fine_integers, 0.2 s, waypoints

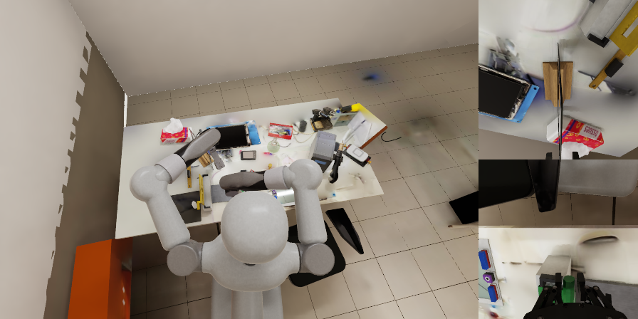R 297 24 92, -4 -21 -98, -12 97 -20, 21. L 596 248 226, 41 28 -87, -58 82 -1, 27. Camera -80 33 1331, 46 1 -89, 0 -100 -1
29689,2393,9151,1823,-30632,3207,2117,59637,24773,22579,-7985,25163,2025,2694

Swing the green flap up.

29591,1186,9868,1841,-30628,1840,2084,59687,24831,22666,-7927,25117,2063,2790
